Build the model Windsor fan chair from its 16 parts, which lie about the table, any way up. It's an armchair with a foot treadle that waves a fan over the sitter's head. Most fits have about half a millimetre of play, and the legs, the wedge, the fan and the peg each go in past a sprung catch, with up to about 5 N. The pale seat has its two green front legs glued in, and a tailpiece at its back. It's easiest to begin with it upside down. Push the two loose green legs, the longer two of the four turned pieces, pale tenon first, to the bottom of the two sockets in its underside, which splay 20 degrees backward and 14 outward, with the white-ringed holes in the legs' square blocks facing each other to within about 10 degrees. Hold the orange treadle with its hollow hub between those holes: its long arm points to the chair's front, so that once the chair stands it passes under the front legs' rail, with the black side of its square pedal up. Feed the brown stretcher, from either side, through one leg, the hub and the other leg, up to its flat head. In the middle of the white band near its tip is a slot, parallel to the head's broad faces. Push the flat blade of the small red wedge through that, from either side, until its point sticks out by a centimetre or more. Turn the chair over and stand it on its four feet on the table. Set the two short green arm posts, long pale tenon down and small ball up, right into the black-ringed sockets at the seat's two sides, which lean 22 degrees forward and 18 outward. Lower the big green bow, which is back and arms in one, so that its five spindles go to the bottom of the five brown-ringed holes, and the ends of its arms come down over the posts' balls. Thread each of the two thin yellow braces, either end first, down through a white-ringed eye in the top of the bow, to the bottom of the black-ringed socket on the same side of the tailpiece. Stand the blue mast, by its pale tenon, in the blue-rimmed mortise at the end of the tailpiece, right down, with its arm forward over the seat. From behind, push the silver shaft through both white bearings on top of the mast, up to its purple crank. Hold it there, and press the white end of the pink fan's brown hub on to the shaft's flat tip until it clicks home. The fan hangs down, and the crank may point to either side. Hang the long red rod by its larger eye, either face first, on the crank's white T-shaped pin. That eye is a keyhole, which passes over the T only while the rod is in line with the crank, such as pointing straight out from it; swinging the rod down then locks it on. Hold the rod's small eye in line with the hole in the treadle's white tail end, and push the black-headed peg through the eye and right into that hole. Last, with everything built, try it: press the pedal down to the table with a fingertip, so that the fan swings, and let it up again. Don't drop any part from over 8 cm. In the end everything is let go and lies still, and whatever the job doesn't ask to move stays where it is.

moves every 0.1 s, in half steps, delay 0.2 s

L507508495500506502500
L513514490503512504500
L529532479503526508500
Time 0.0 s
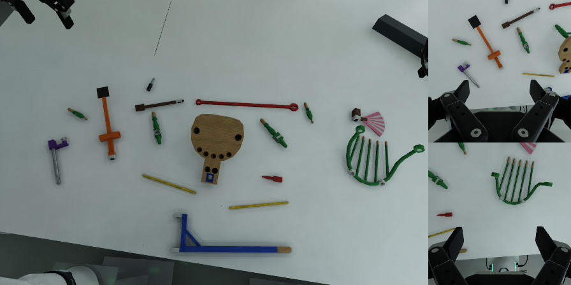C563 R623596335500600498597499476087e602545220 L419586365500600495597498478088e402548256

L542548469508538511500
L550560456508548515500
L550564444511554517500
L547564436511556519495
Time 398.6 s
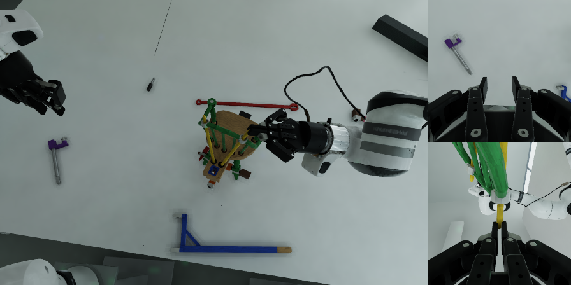C563 R524610315404470499501500400006e598548230 L411615331500600500599500490040e417550212

R496512499
R496512499
R496512499
R496514499
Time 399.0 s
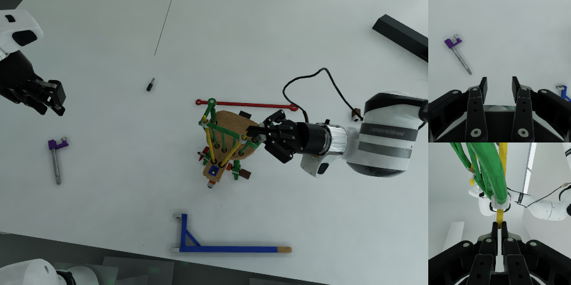C563 R523611315405470499501499400006e598548231 L411615331500600500599500490040e417550212

R494514499
R494514499
R494514499
R494512499
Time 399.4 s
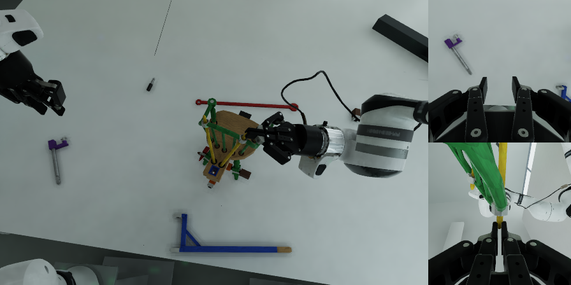C563 R523613315405470499501500400006e597549232 L411615331500600500599500490040e417550212

R494516499
R493518497
R493518497
R494518499
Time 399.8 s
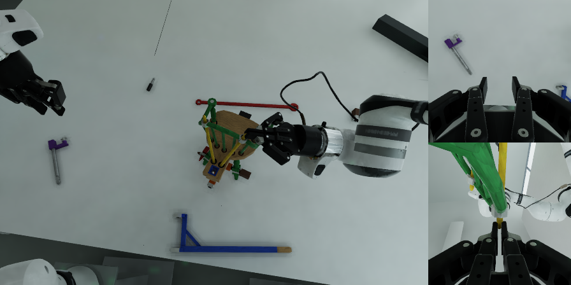C563 R522614315405470498502500400006e597549233 L411615331500600500599500490040e417550212

R494518499
R494518499
R494518499
R494518499
R494518501
R494518501
R494518501
R496508501
R500500500500500500493
hold
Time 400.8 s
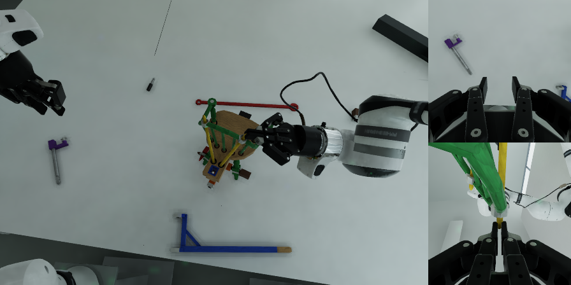C563 R522613315405469498502500400006e597549234 L411615331500600500599500490040e417550212

hold
R500500500500500500514
R500500500500500500512
R500500500500500500512
hold
R502496500
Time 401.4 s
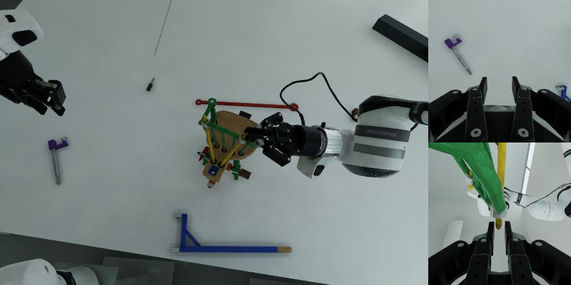C563 R522614315405469498502500400017e597549234 L411615331500600500599500490040e417550212

R502494502
R502494502
R502494500
R502496500
R502496498
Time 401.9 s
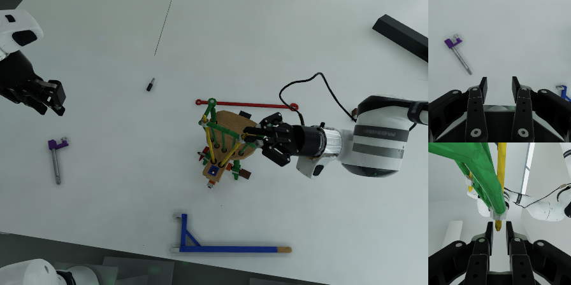C563 R522614315405469498502500400018e597550234 L411615331500600500599500490040e417550212

hold
hold
hold
hold
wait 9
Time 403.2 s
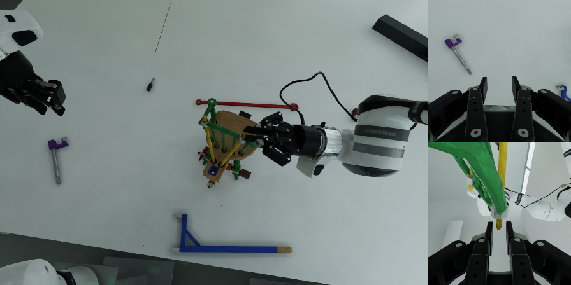C563 R522613315405469498502501400018e597550234 L411615331500600500599500490040e417550212

hold
hold
hold
hold
hold
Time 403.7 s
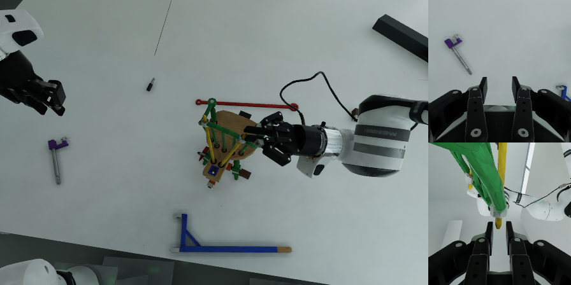C563 R522613315405469498502501400018e597549234 L411615331500600500599500490040e417550212

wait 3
R507504503
R511506502
R527510502
R539514502
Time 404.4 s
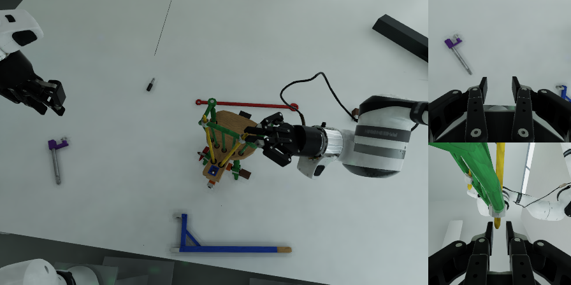C563 R522613315405469498502500400018e597549233 L411615331500600500599500490040e417550212

R554512496502496498500
R565508490503492495500
R562494472509484491500
R552480459514476484500
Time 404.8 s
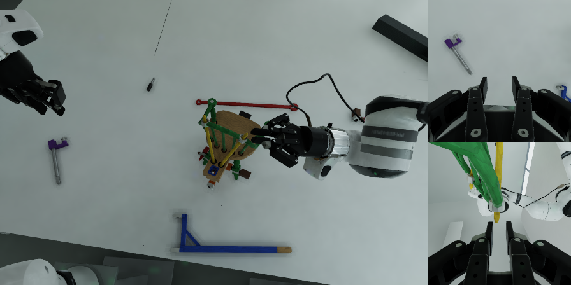C563 R527615314404471497503500400018e599549233 L411615331500600500599500490040e417550212

R536468446523464476507
R523460438528456471507
R514460435531452469509
R510466438533452468500
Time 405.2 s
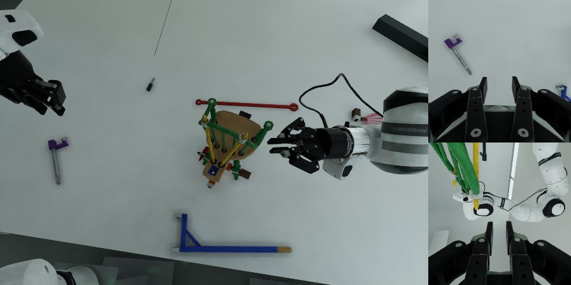C563 R535614306403480484515506401022e601548230 L411615331500600500599500490040e417550212

R507478440536450472505
R501486443536450474500
R493496444539448478500
R492502447542446481500
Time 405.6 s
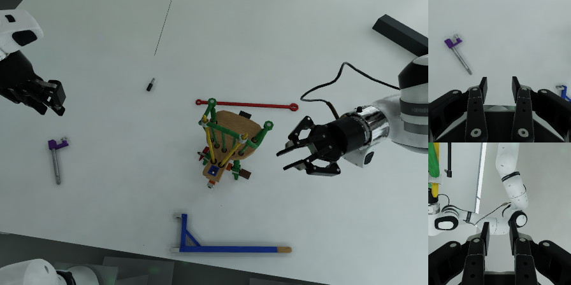C563 R538609295408500460540517410029e601546224 L411615331500600500599500490040e417550212

R490508449542444485500
R489510453543444487500
R487514456543444489506
R487518457543444491506
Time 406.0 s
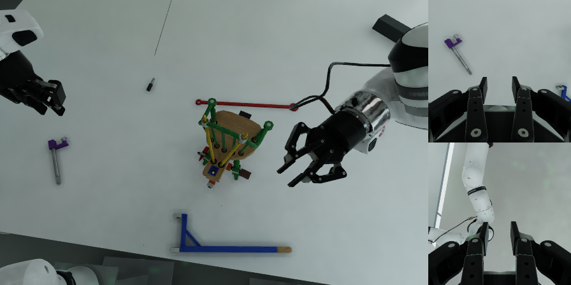C563 R538609287420518443560525424030e600545222 L411615331500600500599500490040e417550212

R485522458543442493507
R482526462544442495500
R479532467544442497500
R475538470544442499500
